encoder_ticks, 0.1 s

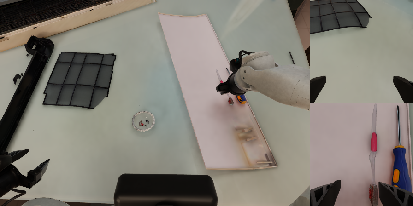R joints -158 43 135 -86 122 38 -17, 541 -256 94, 39 8 -92, 27 -96 3, 44. L joints 122 -80 -153 -121 1 29 -82, 246 401 104, 75 -33 -57, -38 -93 3, 80. Camera 0 13 852, 53 1 -85, 3 -100 1
251,2539,3582,1065,3438,2476,1853,44,3434,1138,311,674,2064,2381,1114,80

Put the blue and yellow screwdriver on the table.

228,2515,3568,1166,3372,2485,1968,44,3434,1138,311,674,2064,2381,1114,80
